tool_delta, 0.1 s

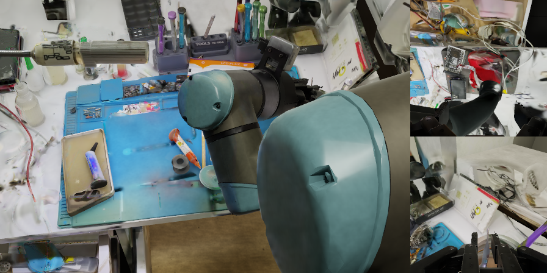R 149 732 638, 56 59 57, 75 -8 -66, 21. L -569 430 307, -5 88 47, -99 1 -12, 87. Camera 845, -3 80 59, 100 4 0

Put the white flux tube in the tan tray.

R507500471499500500516
